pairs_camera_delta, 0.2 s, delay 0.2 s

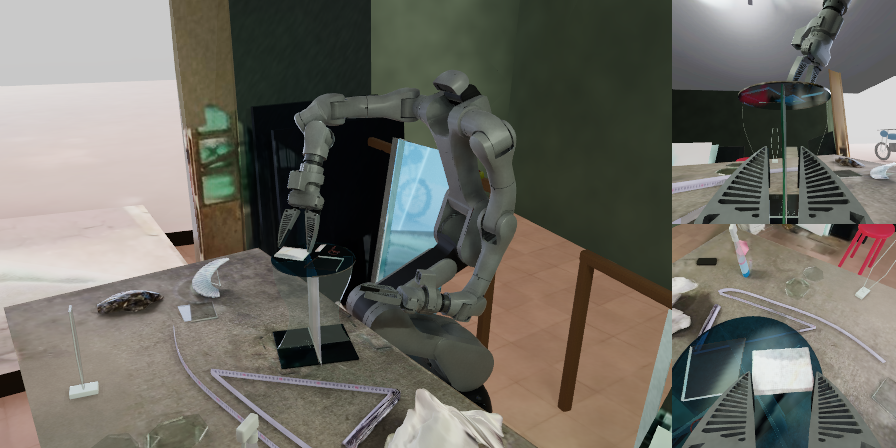R -118 62 1702, -20 97 -14, -91 -14 38, 82. L 92 202 1767, -93 -17 -32, -25 -32 91, 39. Camera 959, 0 -94 -34

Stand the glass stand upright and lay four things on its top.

R: position x=+1 y=+8 z=+3 rotation rx=+0.0 ry=+0.1 rz=+0.1 grip=-3 | L: position x=+0 y=+0 z=+0 rotation rx=+0.0 ry=-0.1 rz=+0.0 grip=+1
